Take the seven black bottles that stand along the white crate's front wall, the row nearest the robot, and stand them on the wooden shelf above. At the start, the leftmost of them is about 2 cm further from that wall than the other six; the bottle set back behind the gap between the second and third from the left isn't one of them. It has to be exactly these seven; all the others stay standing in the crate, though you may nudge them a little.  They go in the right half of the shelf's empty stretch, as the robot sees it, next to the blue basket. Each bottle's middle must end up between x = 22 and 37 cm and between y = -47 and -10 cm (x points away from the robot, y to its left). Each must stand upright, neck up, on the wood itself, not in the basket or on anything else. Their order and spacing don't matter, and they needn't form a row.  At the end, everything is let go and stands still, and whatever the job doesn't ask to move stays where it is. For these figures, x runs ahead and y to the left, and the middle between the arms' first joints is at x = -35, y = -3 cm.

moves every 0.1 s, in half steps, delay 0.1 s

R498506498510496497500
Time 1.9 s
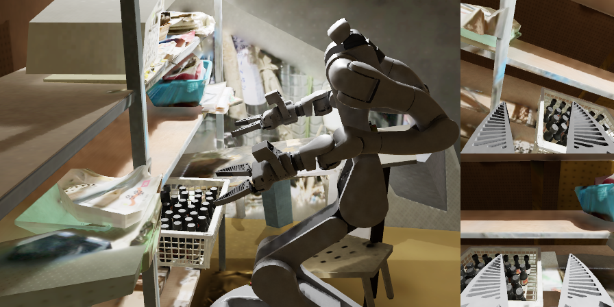C520 R500655747406533511511497599119e662616708 L487663623409541513499469595119e651615613

R497512496519492493500
R495518493537484491491
R492522489549480487491
R490532483558472482486
R488534484564468481491
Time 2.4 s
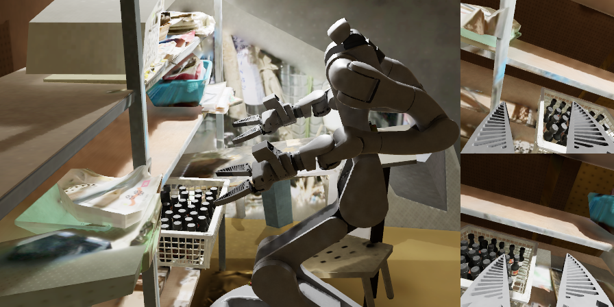C520 R499661746408538511498468595107e663618720 L487663623409541513499469595119e651615613

R485534480568464483487
R485536480568462481492
R485540480566460481486
R486536484566460481491
R486536484566458481487
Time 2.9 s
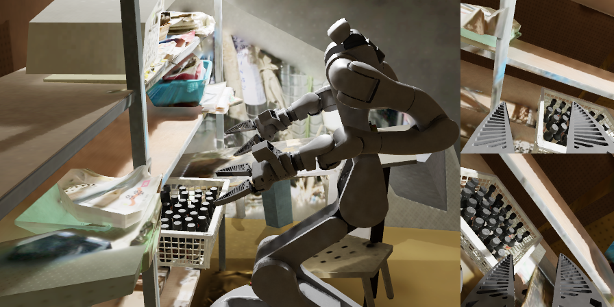C520 R497671742413548508464426557083e654623754 L487663623409541513499469595119e651615613

R482530488566456483492e392494630
R481530491567454485486e399486604
R481532493565454485491
R479530495563452485487
R479528493563450485492
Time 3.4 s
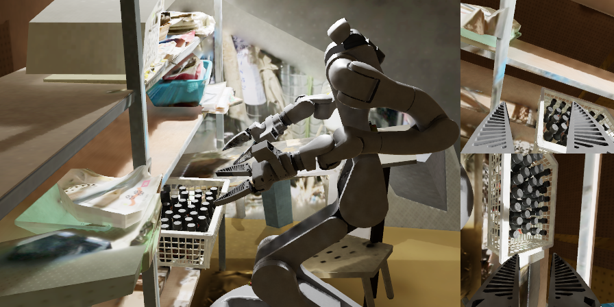C520 R495681738419559505441420492059e631621782 L487663623409541513499469595119e651615613

R481532491563450485486e449490529
R481532491561448486491e460500516
R485534490558448484490
R488536489558446484495
R483532492557444486500
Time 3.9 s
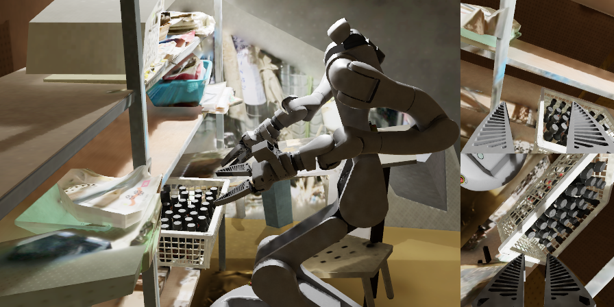C520 R493691735427568503449449431039e617618790 L487663623409541513499469595119e651615613

R479528493557444486500e456520502
R479526495549450487500e464534491
R481522493541454490500
R483516496531464492500
R484510500525472495500
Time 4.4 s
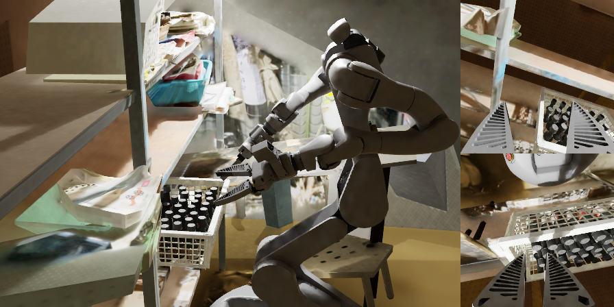C520 R491700732435576502484489402037e607622791 L487663623409541513499469595119e651615613

R488504500516482498500e488526485
R492502501510488499500e498524484
R500506498504494497500
R502504498
hold
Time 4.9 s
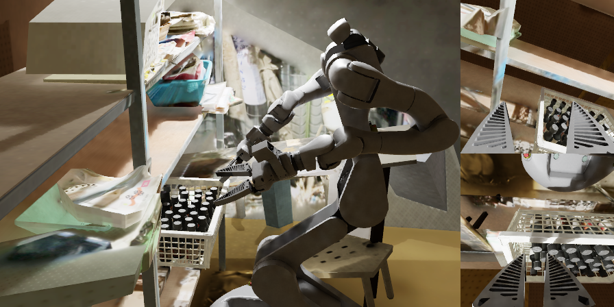C520 R490701732437577502497500400037e604626788 L487663623409541513499469595119e651615613

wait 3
R482520500
R468536500
R462534501
R466524501
R480512501e494524483
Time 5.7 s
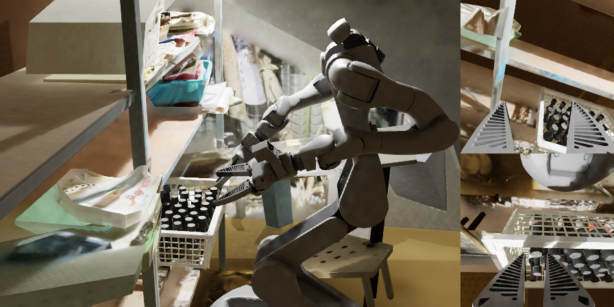C520 R485708732437578502497500400037e602631785 L487663623409541513499469595119e651615613

R484510500502502502493e498520484
R488518500502502502493
R486516502
R488512502
R490510499
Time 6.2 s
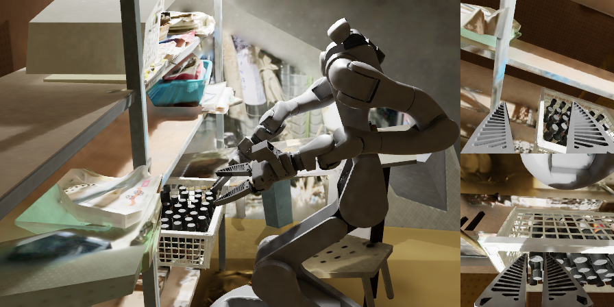C520 R482712732437577503496501400030e601635782 L487663623409541513499469595119e651615613

R492508499
R492508499
R492508501
R492508501
R494504501500498500484
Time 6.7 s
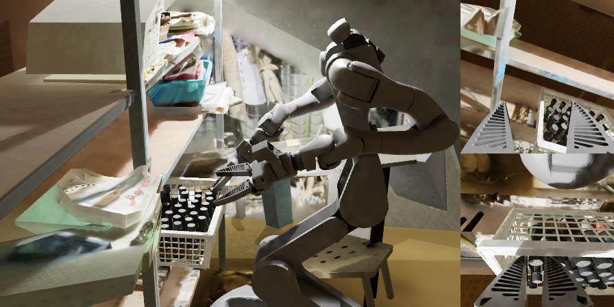C520 R481714732437577503496500400030e601636781 L487663623409541513499469595119e651615613

R496500501500498500484
R498498500500500500488
R498498500500500500490
R498498502500500500490
R498498502500500500490
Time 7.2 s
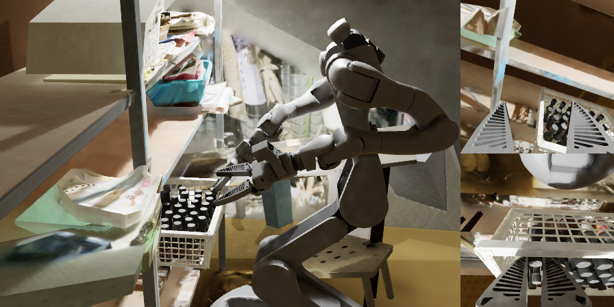C520 R480715732437577502497500400025e601636781 L487663623409541513499469595119e651615613

hold
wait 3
R500486500
R500472500
R498444500
R500424500
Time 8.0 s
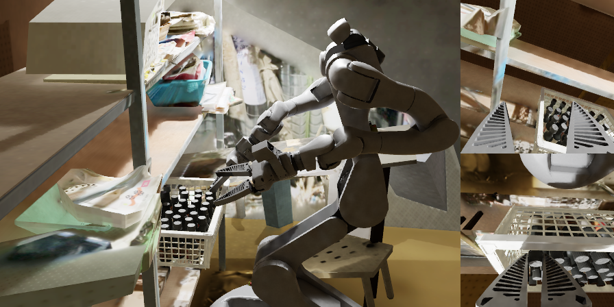C520 R480711732437578502496500400025e599635782 L487663623409541513499469595119e651615613

R498398500
R500386500
R492380499
R487380496
R477400495
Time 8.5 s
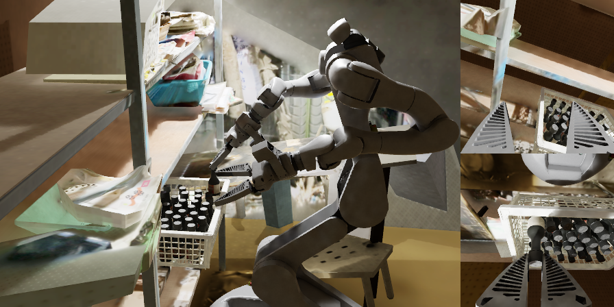C520 R481686731438579502496499400025e591628788 L487663623409541513499469595119e651615613

R469422496503500506490
R460428503503504506490
R454420506503504508490
R445386526503508510490
R447366541503512510490
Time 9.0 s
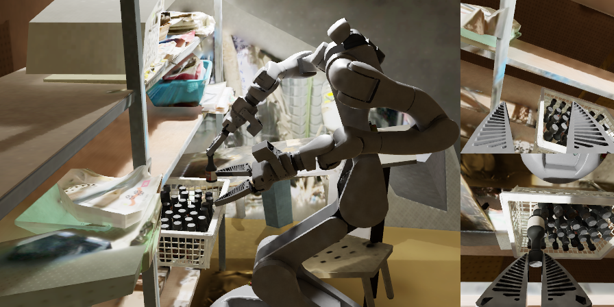C520 R477672729440580502496499400025e577610796 L487663623409541513499469595119e651615613

R452356563503518510490
R462354574503522510490
R471376567503520510490
R475396556503518510490e515418508
R476408548503516510490
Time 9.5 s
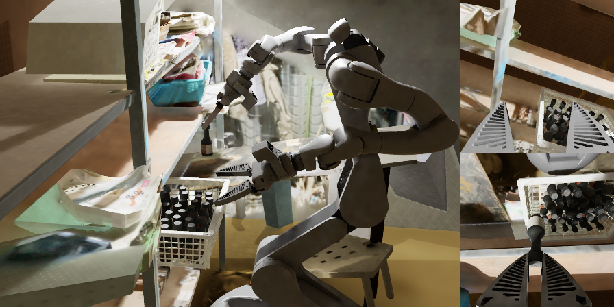C520 R474650741441580509485500401025e574588801 L487663623409541513499469595119e651615613

R476406550503516510490e512418500
R468392573504522512490e520416499
R461380596504526512490e524414499
R452392607504526512490e522434499
R446410606503522510490e516456500
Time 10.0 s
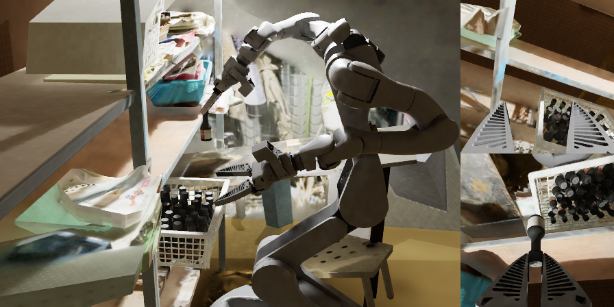C520 R472638754443580518472501404025e577575801 L487663623409541513499469595119e651615613

R447432586503516510490
R476478546500508502490
R478496543500506500490
R469502555500506500490
R463504568500508500490e502478500
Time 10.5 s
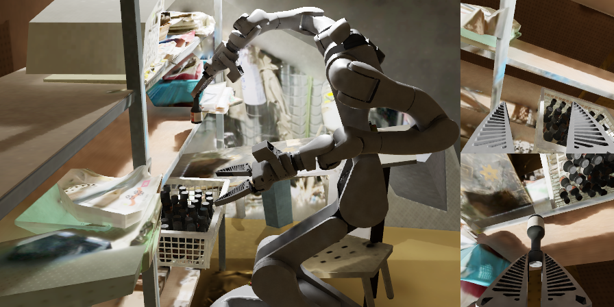C520 R462628771442577525461500408025e579570801 L487663623409541513499469595119e651615613

R474504550e504470497
R469484553505502503490
R465486557
R470500559
R476506550
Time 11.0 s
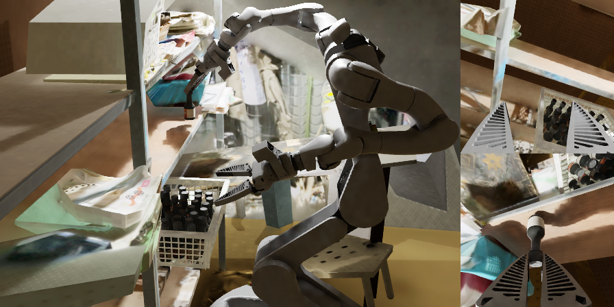C520 R455628785442577526459500409025e579566801 L487663623409541513499469595119e651615613

R486506530e502468498
R489508524e502466498
R483492524
R485502524
R491510519
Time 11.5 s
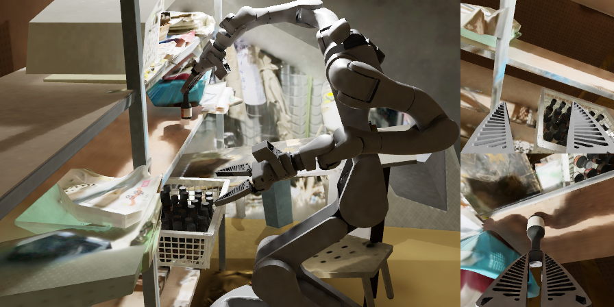C520 R451630791442577526459500409025e578562800 L487663623409541513499469595119e651615613

R496512517
R499514510
R499516506e502490500
R501516504e502490500
R497506506
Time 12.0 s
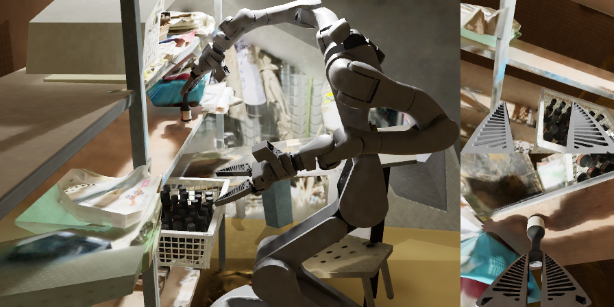C520 R451633793443578526459501409025e578562800 L487663623409541513499469595119e651615613

R497506505
R498506502
R500506502
R500504502
R500504502
hold
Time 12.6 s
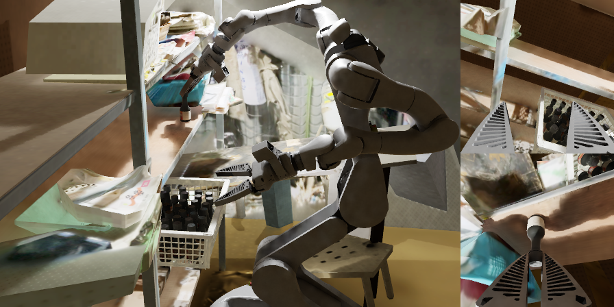C520 R450633794442577527458501409025e578561800 L487663623409541513499469595119e651615613

hold
hold
hold
R500500500500502500514
R500500500500502500513
R500500500500500500510
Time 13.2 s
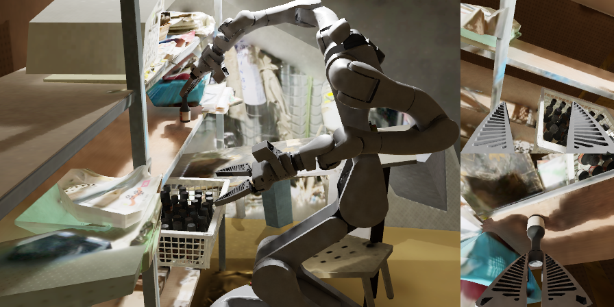C520 R450634794442577527458501409031e578561800 L487663623409541513499469595119e651615613

hold
hold
hold
R513498494
R525498489
R545496476
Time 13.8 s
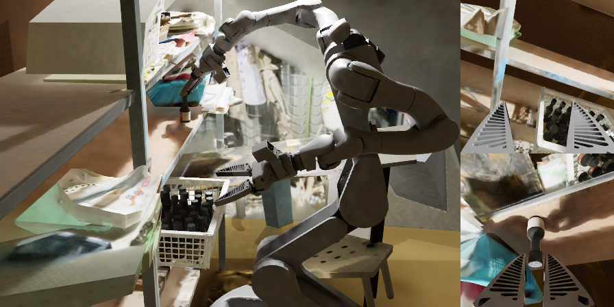C520 R452634793443577527458501409036e579563800 L487663623409541513499469595119e651615613

R558492464
R565486429
R567484400
R561504383
R555526382e486452502
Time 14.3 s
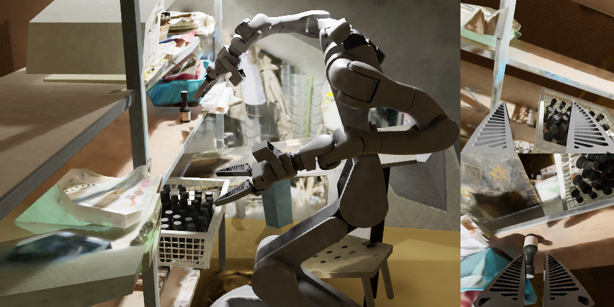C520 R467633778442577528458501409036e585572800 L487663623409541513499469595119e651615613

R550558390e462422499
R543578397
R535596400499490496500
R537614404499482494500
R532610407501478496500e397478472
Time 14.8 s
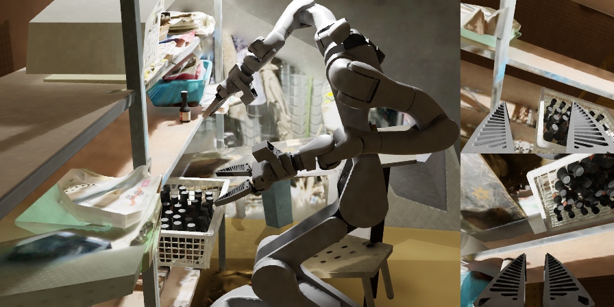C520 R476647752440576525461500408036e572560799 L487663623409541513499469595119e651615613

R534612405501476496500e381486460
R532612407501474496500
R532616411499472496500
R530624425499476496500
R532632439501480494500e406574444
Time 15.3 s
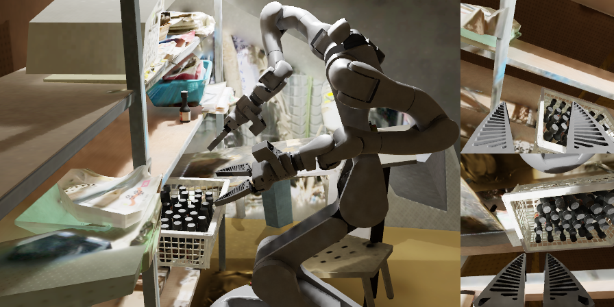C520 R480671729436576512482499402036e547564790 L487663623409541513499469595119e651615613

R529626458501486494500e424576448
R522614469501490496500
R516592484
R513574492
R507548495
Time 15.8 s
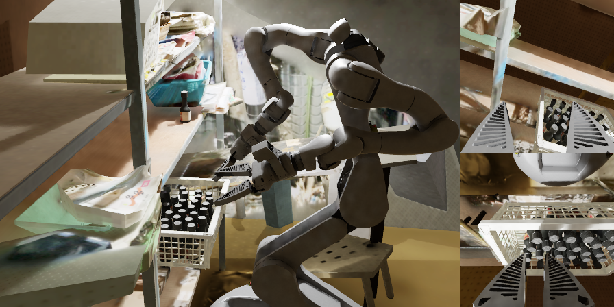C520 R484697721437577507490501400036e533580781 L487663623409541513499469595119e651615613

R506532497
R502514498
R500504498
hold
hold
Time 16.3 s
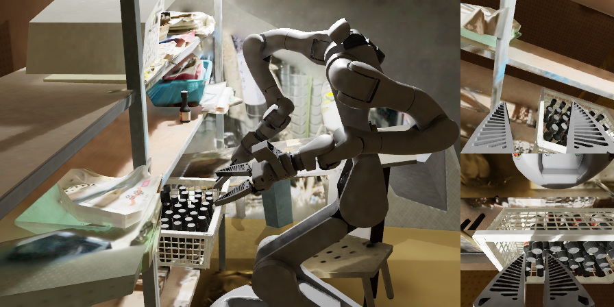C520 R485703721437578507490501400036e533586779 L487663623409541513499469595119e651615613

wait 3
R482516500
R466530503500498502500
R469536506
R478530505
R486528504500500498495
R492526503500500498495
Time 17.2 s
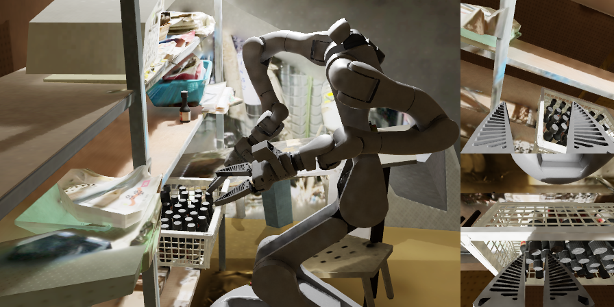C520 R478708721436576506491500400035e532588779 L487663623409541513499469595119e651615613

R495522505
R496520503
R498516502
R500516502
R498516502
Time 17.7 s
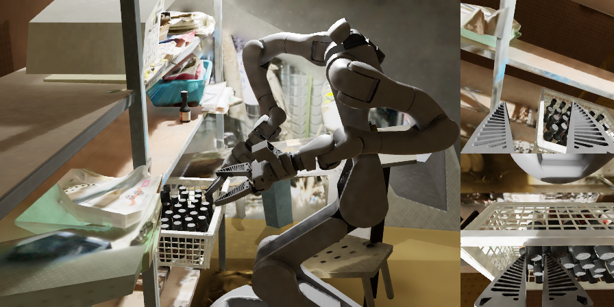C520 R476712721436577506491500400031e532591778 L487663623409541513499469595119e651615613

R498516502
R500512502
R502508500500500498484e493498493
R504506499500500498484e493496493
R502502502500500500488
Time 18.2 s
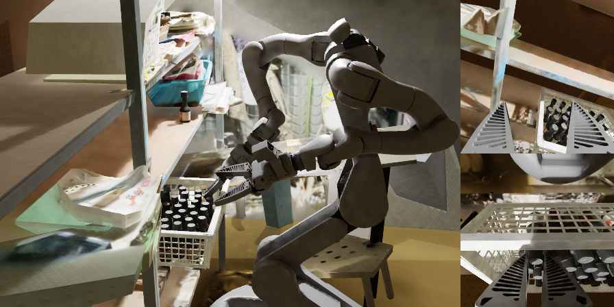C520 R475714721436577506491500400027e532592777 L487663623409541513499469595119e651615613

R502502502502500500490
R502502502502500500490
R503502504500500498490
R503502504
R502502502
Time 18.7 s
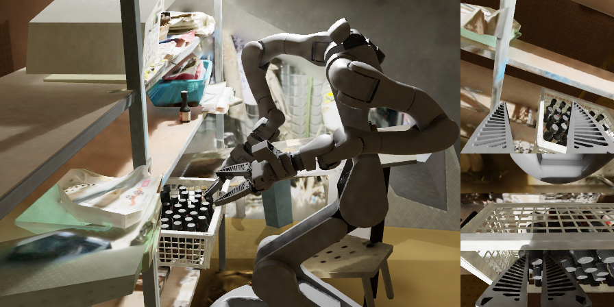C520 R475714721436577505491500400026e532592777 L487663623409541513499469595119e651615613

R504502501
R504502501
R504502501
R502502502
R502502502
R504502501
R504488501
R504474501
R498444502
R497422505
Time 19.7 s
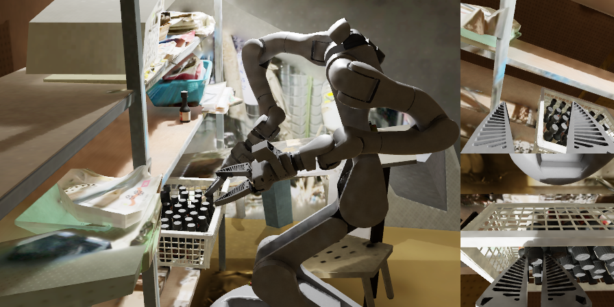C520 R476711721437577505491500400026e532588778 L487663623409541513499469595119e651615613

R494398503
R494386503
R491380507
R489380512
R489380522501502504490e552402527
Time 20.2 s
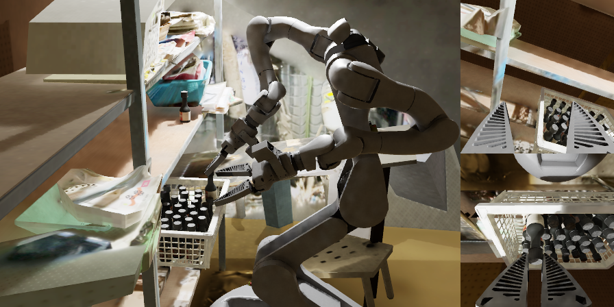C520 R477687722438578506491500400026e537570783 L487663623409541513499469595119e651615613

R488382532501504504490e567406529
R484384545501510504490
R483388555501512504490
R484394563499516504490
R483398567499518504490
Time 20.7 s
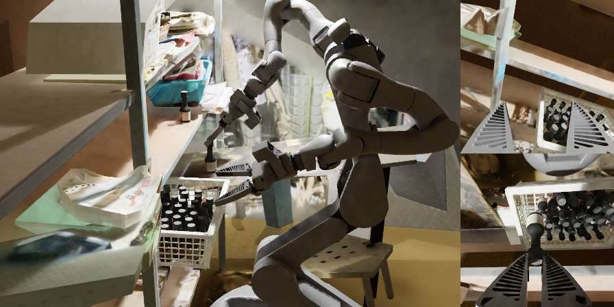C520 R476663733439578511484502401025e555551791 L487663623409541513499469595119e651615613

R483400569499518504490
R481400571499518506490
R480400573499516506490
R480402575501516504490
R466408579501514504490e558512510
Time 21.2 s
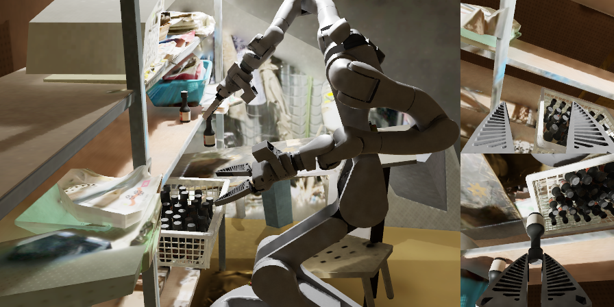C520 R474642751441578520469501405025e576546796 L487663623409541513499469595119e651615613

R457418585501510504490e542518510
R451450573499506504490
R445468558
R447482554
R444490552e474520503
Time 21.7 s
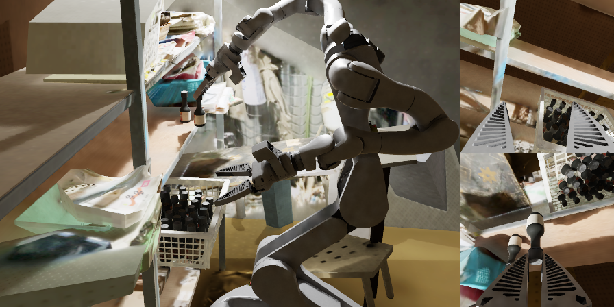C520 R464629768441577523463500407025e583548798 L487663623409541513499469595119e651615613

R446498546e468526504
R457512538
R464512531
R471510524e476516501
R476510519e480524503
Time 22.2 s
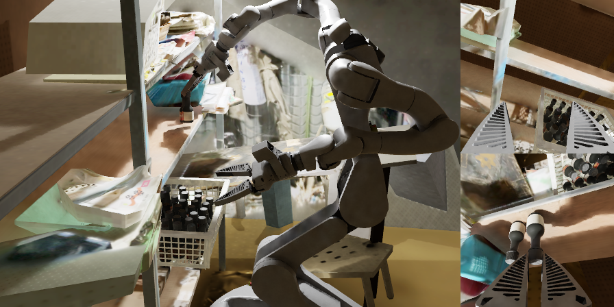C520 R452628778440577523463500407025e578551798 L487663623409541513499469595119e651615613

R484518518
R488514514
R487506508
R491506505
R495508505e492516503
